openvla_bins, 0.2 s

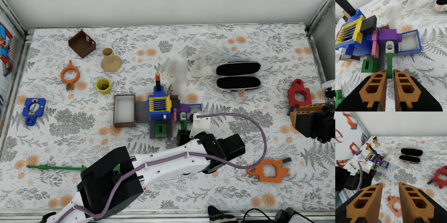R 321 7 648, -59 -29 75, 80 -32 51, 30. L 54 69 837, -28 -34 90, 94 10 33, 8. Camera 845, -1 -42 -91

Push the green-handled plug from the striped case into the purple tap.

128 128 128 128 128 128 82 128 128 128 128 128 128 0
